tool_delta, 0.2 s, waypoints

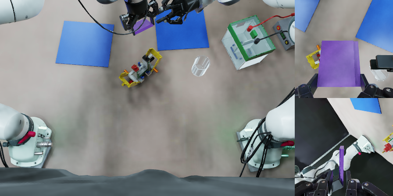R 52 846 599, -89 9 -45, 34 78 -53, 29. L -11 834 540, 15 98 -10, 89 -9 45, 80. Camera 1146, 1 96 29, 100 -1 0

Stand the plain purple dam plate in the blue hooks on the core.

R502501501500500500501 L500500500500500500460
